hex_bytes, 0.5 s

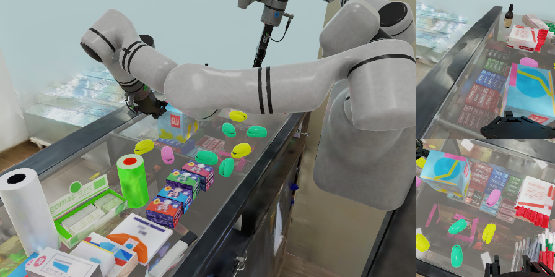R 145 302 922, -21 98 3, 14 0 99, 43. L -144 381 765, 11 77 63, 99 -1 -16, 0. Camera 463, 0 51 86, 100 0 0

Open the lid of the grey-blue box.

80080080080080080051E8B381278D800800800FFF
